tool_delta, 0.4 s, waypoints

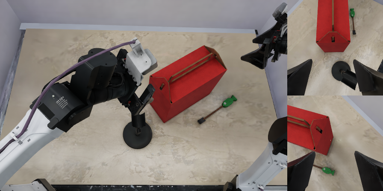R 368 581 439, -73 44 52, 60 4 80, 86. L 12 551 277, 74 48 48, 54 0 -84, 85. Camera 862, 3 91 41, 100 -3 0

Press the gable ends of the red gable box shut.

R499504498499501499500 L500500500500500500501
